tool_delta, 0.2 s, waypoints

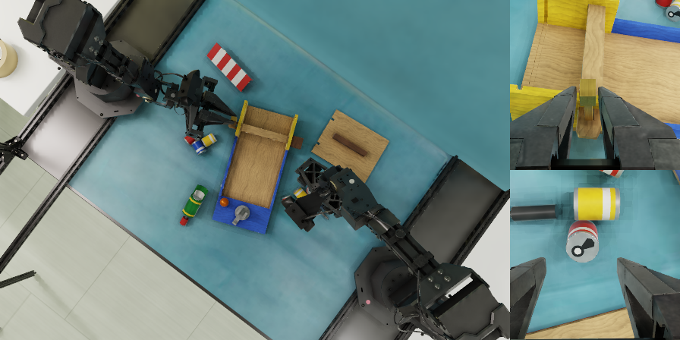R 160 987 8, -11 99 -9, -66 -1 75, 48. L -57 976 193, 91 31 -26, -23 -16 -96, 10. Camera 1068, 0 100 6, 100 0 0

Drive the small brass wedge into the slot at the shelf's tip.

R500500500500500500501 L495504503500498510490
